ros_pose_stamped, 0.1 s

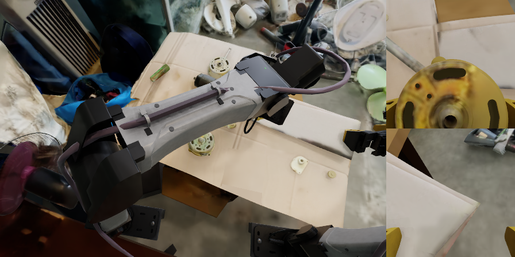R 334 -430 27, 68 30 -67, 30 -95 -12, 93. L 338 -110 128, 46 -15 -88, -35 -94 -2, 78. Camera 61 0 601, 36 11 -93, 14 -99 -6
right_pose: {position: {x: 0.3337, y: -0.4299, z: 0.0272}, orientation: {x: -0.907, y: -0.116, z: -0.388, w: 0.116}}
right_gripper: {position: 0.0931}
left_pose: {position: {x: 0.3382, y: -0.1104, z: 0.1276}, orientation: {x: 0.953, y: -0.176, z: 0.246, w: 0.034}}
left_gripper: {position: 0.0781}

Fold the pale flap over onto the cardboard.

right_pose: {position: {x: 0.3319, y: -0.4312, z: 0.0243}, orientation: {x: -0.907, y: -0.122, z: -0.388, w: 0.113}}
right_gripper: {position: 0.0940}
left_pose: {position: {x: 0.3480, y: -0.1576, z: 0.1317}, orientation: {x: 0.940, y: -0.229, z: 0.245, w: 0.056}}
left_gripper: {position: 0.0669}
